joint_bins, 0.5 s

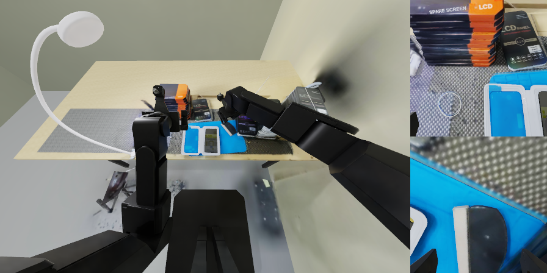R joints -49 18 67 -71 -53 -15 83, 601 -91 58, 1 1 -100, 52 -85 -1, 64. L joints 2 2 -8 126 -6 5 -81, 499 163 207, 74 0 -67, 0 -100 1, 99. Torso joints 26. Base. Camera 219 26 561, 49 1 -87, 1 -100 -1

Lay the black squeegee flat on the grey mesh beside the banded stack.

127 128 129 133 128 131 122 165 128 128 128 128 128 128 128 253 128 128 128 128
